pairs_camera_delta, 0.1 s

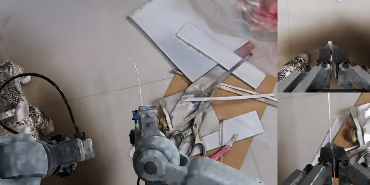R 17 94 1113, -6 -14 99, 99 -12 4, 3. L -149 145 984, 18 7 98, 26 96 -12, 5. Camera 1183, 0 -31 -95

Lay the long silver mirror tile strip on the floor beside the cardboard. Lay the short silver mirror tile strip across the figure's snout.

R: position x=-59 y=+19 z=+9 rotation rx=-0.2 ry=+0.1 rz=-0.1 grip=-3 | L: position x=-59 y=-1 z=-22 rotation rx=+1.5 ry=-1.5 rz=-2.6 grip=-5
